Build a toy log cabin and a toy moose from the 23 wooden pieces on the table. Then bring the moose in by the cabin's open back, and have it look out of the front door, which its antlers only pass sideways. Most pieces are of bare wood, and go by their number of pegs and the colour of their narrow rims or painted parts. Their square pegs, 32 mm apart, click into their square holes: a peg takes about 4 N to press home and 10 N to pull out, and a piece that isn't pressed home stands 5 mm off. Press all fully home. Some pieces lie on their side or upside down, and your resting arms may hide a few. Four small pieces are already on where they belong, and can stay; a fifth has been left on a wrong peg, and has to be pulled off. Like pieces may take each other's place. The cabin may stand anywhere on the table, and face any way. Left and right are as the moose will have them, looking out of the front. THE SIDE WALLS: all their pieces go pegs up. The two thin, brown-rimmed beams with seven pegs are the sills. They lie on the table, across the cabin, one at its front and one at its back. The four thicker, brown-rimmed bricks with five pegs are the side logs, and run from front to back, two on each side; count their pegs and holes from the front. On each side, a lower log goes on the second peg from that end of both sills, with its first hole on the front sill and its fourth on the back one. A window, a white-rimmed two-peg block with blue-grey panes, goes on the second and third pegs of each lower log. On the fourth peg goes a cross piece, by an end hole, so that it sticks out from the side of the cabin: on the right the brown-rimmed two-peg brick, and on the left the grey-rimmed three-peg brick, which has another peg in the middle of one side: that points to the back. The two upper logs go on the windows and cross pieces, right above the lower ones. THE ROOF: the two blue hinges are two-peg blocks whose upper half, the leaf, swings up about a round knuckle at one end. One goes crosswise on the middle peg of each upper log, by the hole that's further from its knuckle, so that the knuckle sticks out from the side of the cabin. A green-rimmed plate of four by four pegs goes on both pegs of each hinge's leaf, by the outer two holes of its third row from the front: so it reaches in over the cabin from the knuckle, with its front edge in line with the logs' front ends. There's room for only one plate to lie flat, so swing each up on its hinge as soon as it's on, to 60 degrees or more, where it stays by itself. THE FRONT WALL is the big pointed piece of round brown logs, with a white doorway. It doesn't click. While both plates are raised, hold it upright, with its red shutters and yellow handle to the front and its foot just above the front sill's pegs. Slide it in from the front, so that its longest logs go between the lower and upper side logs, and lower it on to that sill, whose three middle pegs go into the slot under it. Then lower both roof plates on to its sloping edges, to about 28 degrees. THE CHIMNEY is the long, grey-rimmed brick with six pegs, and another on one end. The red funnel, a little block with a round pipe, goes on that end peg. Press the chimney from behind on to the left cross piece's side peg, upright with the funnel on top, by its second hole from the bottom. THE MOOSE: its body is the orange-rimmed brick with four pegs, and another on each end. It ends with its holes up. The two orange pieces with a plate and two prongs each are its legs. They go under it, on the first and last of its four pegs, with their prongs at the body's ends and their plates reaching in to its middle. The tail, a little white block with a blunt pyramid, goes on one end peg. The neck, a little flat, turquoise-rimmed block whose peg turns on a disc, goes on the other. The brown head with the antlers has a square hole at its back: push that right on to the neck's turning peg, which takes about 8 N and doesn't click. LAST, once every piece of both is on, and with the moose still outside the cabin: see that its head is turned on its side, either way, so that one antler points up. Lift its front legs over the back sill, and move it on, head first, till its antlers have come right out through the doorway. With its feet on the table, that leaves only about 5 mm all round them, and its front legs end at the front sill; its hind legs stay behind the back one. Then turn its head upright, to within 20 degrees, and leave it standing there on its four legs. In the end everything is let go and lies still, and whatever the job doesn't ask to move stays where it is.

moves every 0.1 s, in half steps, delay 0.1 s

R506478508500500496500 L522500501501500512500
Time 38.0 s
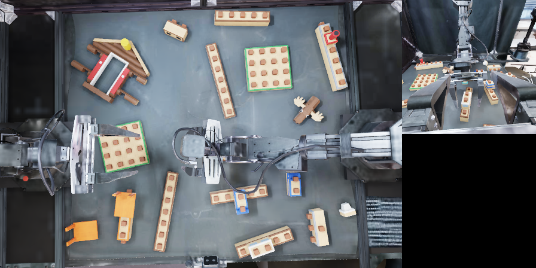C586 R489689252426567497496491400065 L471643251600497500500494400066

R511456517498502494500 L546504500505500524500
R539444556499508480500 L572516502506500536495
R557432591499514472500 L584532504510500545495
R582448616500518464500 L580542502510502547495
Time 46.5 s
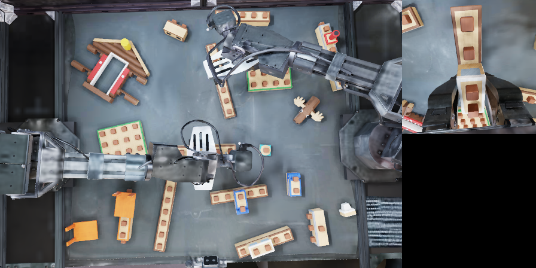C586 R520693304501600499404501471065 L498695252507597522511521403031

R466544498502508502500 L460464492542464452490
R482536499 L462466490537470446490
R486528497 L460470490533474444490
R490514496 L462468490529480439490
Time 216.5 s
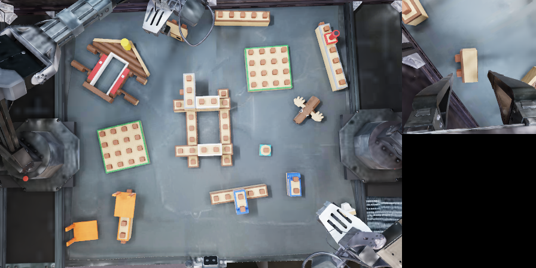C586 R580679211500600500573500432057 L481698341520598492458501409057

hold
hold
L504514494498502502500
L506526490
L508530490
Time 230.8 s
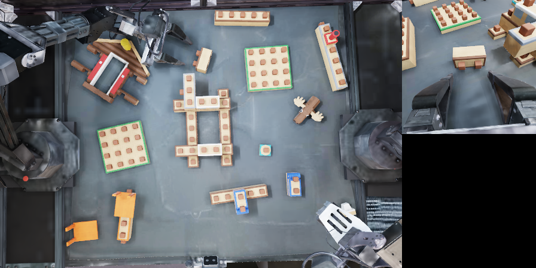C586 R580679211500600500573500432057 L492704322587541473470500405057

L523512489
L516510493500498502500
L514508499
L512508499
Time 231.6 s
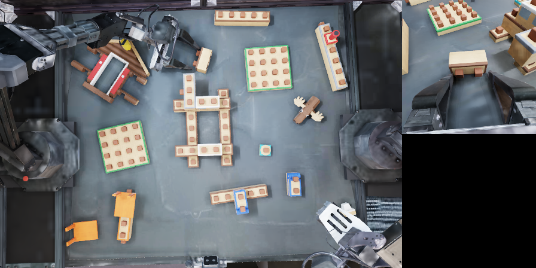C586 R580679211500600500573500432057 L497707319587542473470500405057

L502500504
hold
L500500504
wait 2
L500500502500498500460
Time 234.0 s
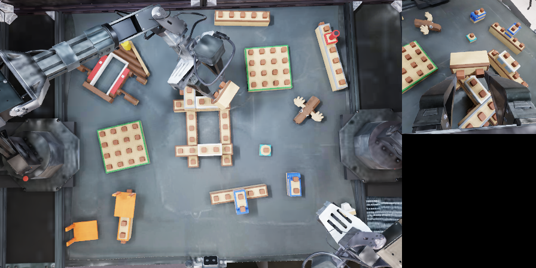C586 R580679211500600500573500432057 L512673283553562442444474421045

L478476387511522569490
L469486404516514573490
L464492426524504571490
L461494440531500570490
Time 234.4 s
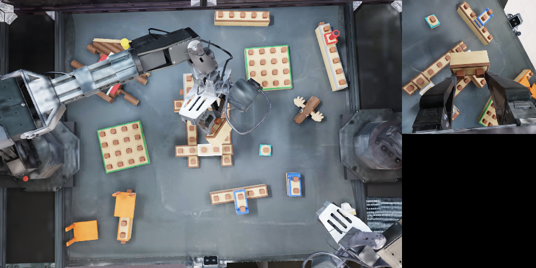C586 R580679211500600500573500432057 L507670264514581444454455424045

L460492454537494566490
L462492462541488562490
L466490468547482554490
L467490474554478551490
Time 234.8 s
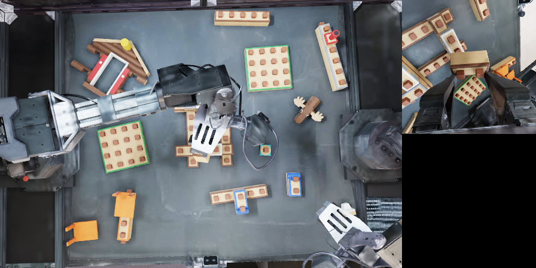C586 R580679211500600500573500432057 L499669256481591463478460411045

L473498475558474543490
L477506475560472539490
L485534479551476527490
L489556485541482518490
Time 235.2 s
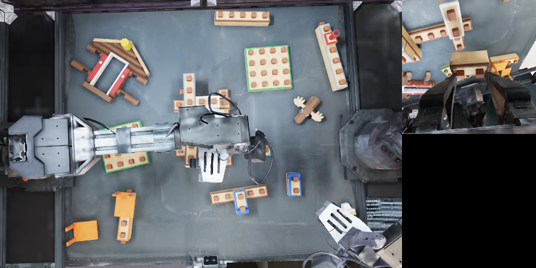C586 R580679211500600500573500432057 L494671250461591489500489401045

L494568496524488507490
L498566504512494503490
L500554506506496500490
L502544506
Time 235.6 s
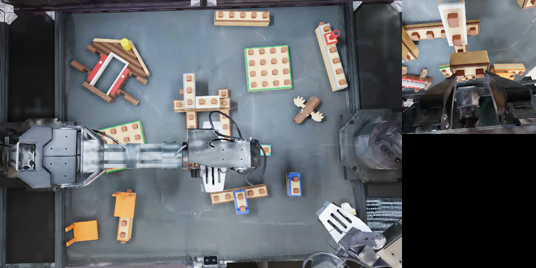C586 R580679211500600500573500432057 L493681249458591496504498400045

L502526506
L504512506
L502504506
L502502506
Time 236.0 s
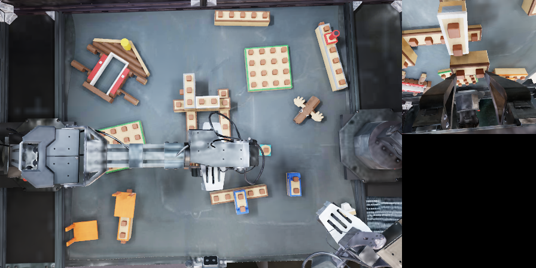C586 R580679211500600500573500432057 L493685249458590496505498400045

L502500508
L502502508
L500500504
hold
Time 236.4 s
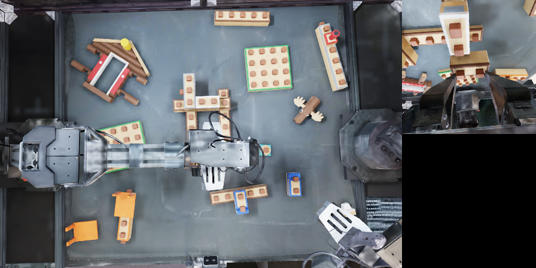C586 R580679211500600500573500432057 L493685249458591497505499400045

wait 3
L504500498
L506502496500502500490
L506504494
L508506496
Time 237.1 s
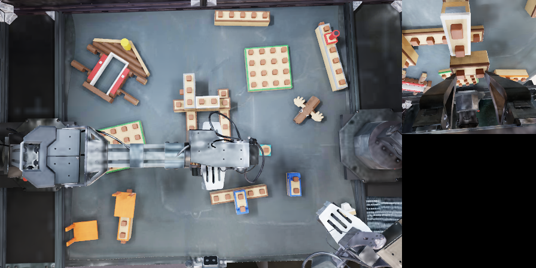C586 R580679211500600500573500432057 L493685250457590497506500400045

L508502494
L508500494
L508498494
L506498494
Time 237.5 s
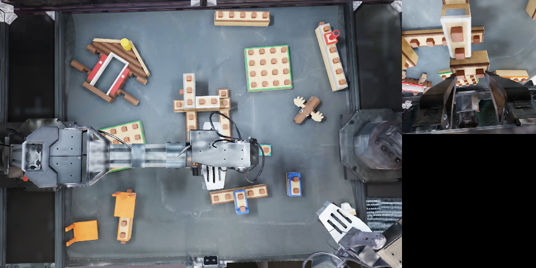C586 R580679211500600500573500432057 L494686250457590497506500400045

L506498498
L506498496
L504500496
L502500496
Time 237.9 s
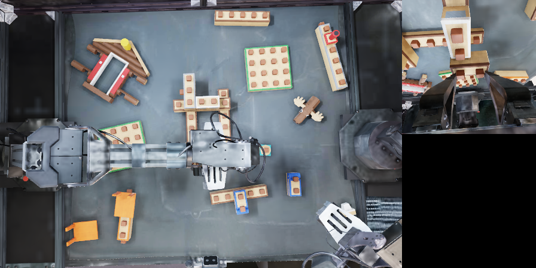C586 R580679211500600500573500432057 L494686249458591497506500400045

hold
hold
hold
hold
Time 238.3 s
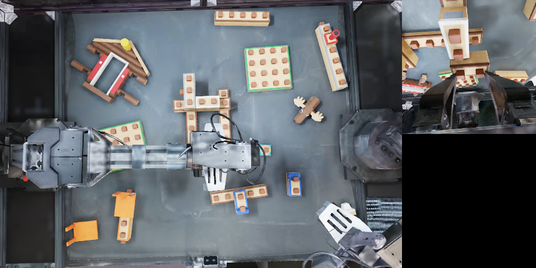C586 R580679211500600500573500432057 L494686249458591497505500400045

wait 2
L498502500
L498506500
L498508500
L498512500
L498516500
L498512500
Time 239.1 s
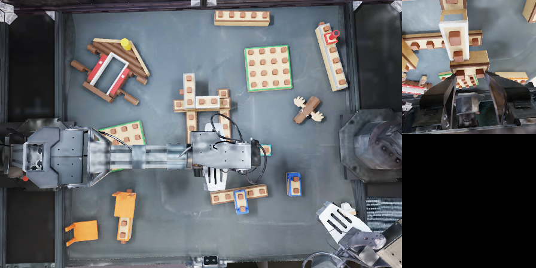C586 R580679211500600500573500432057 L495687249459591497505499400045

L496510500
L496506500
L496504500
L496504500
L496504500
L496504502
hold
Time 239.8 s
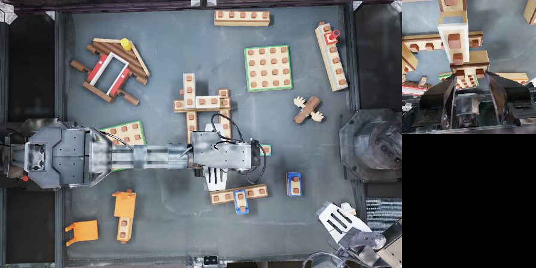C586 R580679211500600500573500432057 L495688249458591497505499400045

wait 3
L498508500
L500514500
L500518500
L502522500
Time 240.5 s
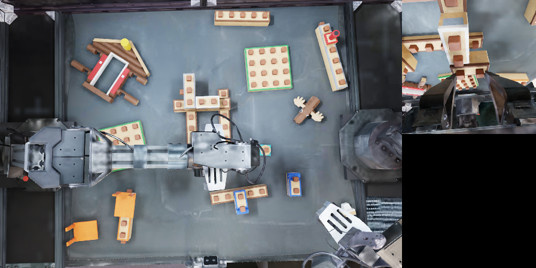C586 R580679211500600500573500432057 L495689249458591497505499400045

L502518500
L500518502
L500516500
L500518500
L500516500
L500512500
L500506500
L498502502
L500498502
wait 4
L502508500
L502514500502502500490
L502520500
L502526498500504498490
L504522498
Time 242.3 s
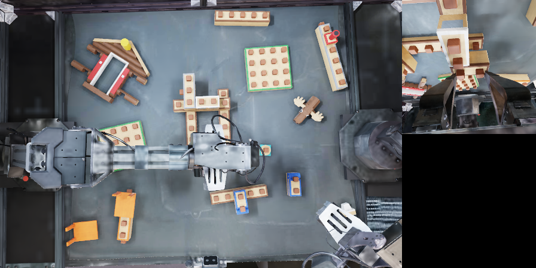C586 R580679211500600500573500432057 L495689249458591498505500400045

L504522498
L504522500
L504522500
L504522498
L502512500
L502504500502502500490
L502498500
L500494500
L500496500
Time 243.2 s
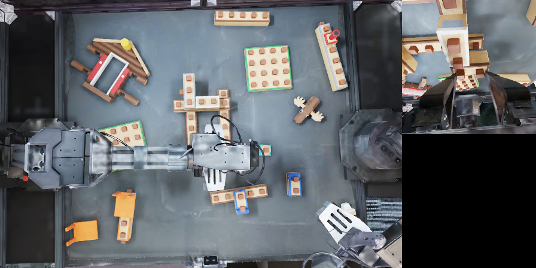C586 R580679211500600500573500432057 L494689249458591498504500400045

L502496500
L502496500
L502496500
L502494500
L504496500
L502496500
L502496500
hold
L502496500
L502496500
hold
L502496500
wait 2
R511500523 L502498500500498500514
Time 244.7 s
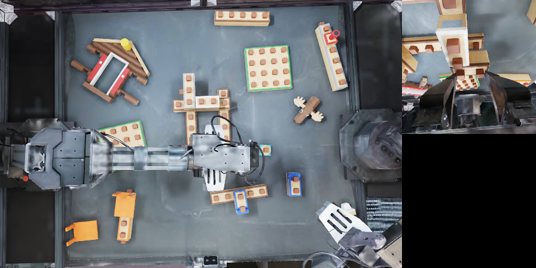C586 R580679211500600500573500432057 L494689249458591499504501400045

R520498545500496500500 L502498500500498500512
R490500582502486500500 L500500500500498500510
R453502608502478500500
R418506618502476500500 L504484500
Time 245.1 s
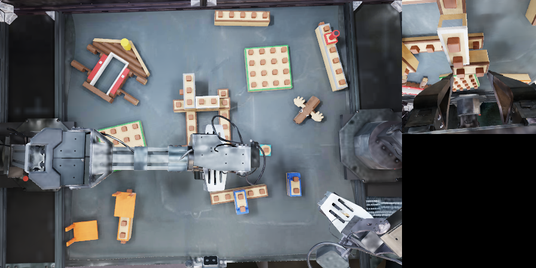C586 R578678222500600500580500440057 L495689249458591499504501400055

R402506619502476500500 L508464500
R398506617500476500500 L467464510482506495500
R394506617500478500500 L421480522466512494500
R402504621500478500500 L408492533449514481500
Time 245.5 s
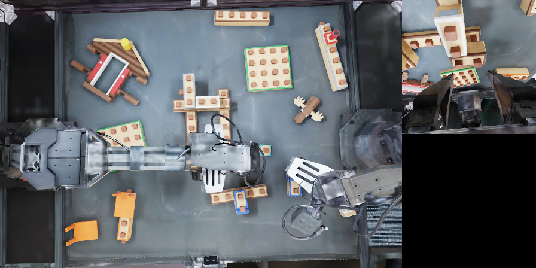C586 R561680243500600501589501455057 L490684249459591494498492400055

R409504628500480500500 L412506544441512475500
R421506634498480500500 L430518537438510467500
R427504638500482502500 L443520527440510461500
R441506643500484502500 L457518524444506453500
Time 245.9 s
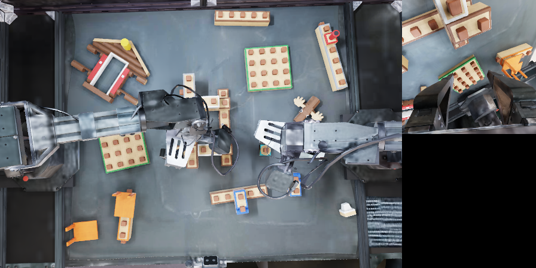C586 R547681267500600501595500469057 L477685256474590464483459410055

R449506646500482502500 L463516522447504447500
R460506652498484500500 L473512525453498442500
R468506655498484500500 L479510527459494438500
R478508653498486502500 L486506533467490434500
